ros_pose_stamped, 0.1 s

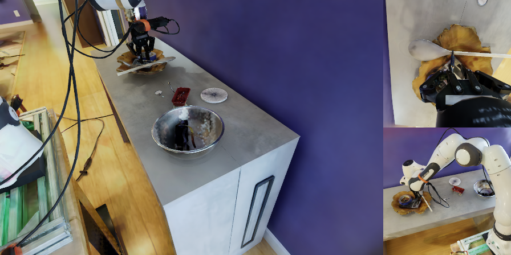R 503 400 66, -3 -2 -100, -98 -20 3, 34. Camera 199 -530 439, 38 67 -64, 84 -53 -6
pose: {position: {x: 0.5031, y: 0.3996, z: 0.0658}, orientation: {x: 0.776, y: -0.631, z: -0.004, w: 0.016}}
gripper: {position: 0.0337}

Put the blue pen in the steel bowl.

pose: {position: {x: 0.5126, y: 0.4084, z: 0.0545}, orientation: {x: 0.771, y: -0.637, z: 0.001, w: 0.005}}
gripper: {position: 0.0340}
